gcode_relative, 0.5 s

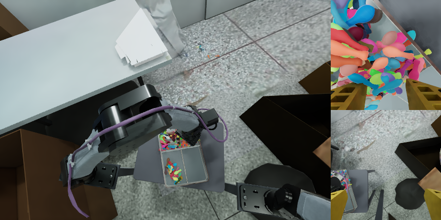R 278 -355 316, 49 -2 -87, 0 -100 2, 93. L 205 -34 -125, 0 1 -100, -48 -88 -1, 45. Camera 51 0 561, 37 11 -92, 13 -99 -7

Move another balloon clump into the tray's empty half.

T2 G91 G1 X-46.4 Y-16.7 Z44.3 A0.2 B0.3 C3.7 S38.4
